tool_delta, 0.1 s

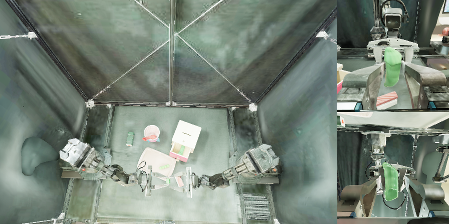R 13 1068 107, -100 8 2, -1 5 -100, 45. L -10 1039 109, 100 1 -2, -2 1 -100, 25. Camera 1237, 0 90 44, 100 0 0

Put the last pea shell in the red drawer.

R497499502500499500501 L500500500500500500488
